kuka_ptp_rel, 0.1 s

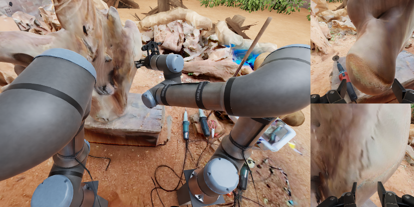R joints -52 -99 -118 11 86 2, 618 -10 460, 76 50 -43, 55 -84 0, 39. L joints -3 -72 -118 -119 40 135, 350 510 438, 75 -43 -50, -50 -87 0, 80. Camera -100 6 891, 66 -13 -74, -12 -99 6

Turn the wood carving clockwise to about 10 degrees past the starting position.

R: PTP_REL {A1 1.08, A2 0.63, A3 -0.75, A4 0.03, A5 -1.61, A6 0.85}
R: GRIP(79.4)
L: PTP_REL {A1 -0.68, A2 -1.03, A3 0.73, A4 0.67, A5 -0.26, A6 -0.45}
L: GRIP(79.2)
